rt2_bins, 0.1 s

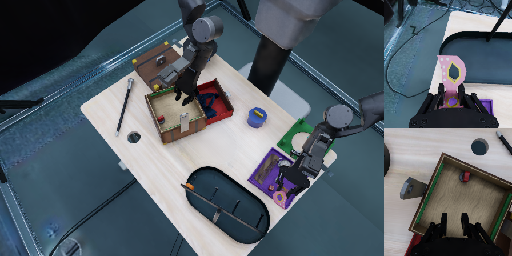R 440 -40 143, 43 1 -90, 9 -100 3, 23. L 417 387 118, 74 17 -65, 20 -98 -3, 22. Camera 731 332 879, -30 -33 -90, -74 67 0

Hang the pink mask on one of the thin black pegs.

0 136 126 127 129 124 124 176 134 127 132 131 114 130 255
